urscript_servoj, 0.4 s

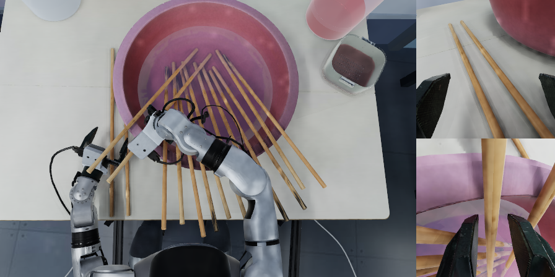R joints -102 -15 72 36 3 8 68, 346 95 131, 21 36 -91, 59 69 41, 26. L joints -3 25 13 -9 -15 15 -26, 334 216 56, 93 -29 -23, -32 -94 -10, 82. Camera 155 4 859, 21 -7 -97, -1 -100 7
servoj([-1.7875, -0.2662, 1.2604, 0.6204, 0.0471, 0.1373, 1.1930]) # right
rq_move(173) # right
servoj([-0.0528, 0.4440, 0.2209, -0.1558, -0.2640, 0.2620, -0.4533]) # left
rq_move(0) # left

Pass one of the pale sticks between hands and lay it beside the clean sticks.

servoj([-1.7864, -0.2436, 1.2684, 0.6654, 0.0346, 0.1160, 1.1743]) # right
rq_move(255) # right
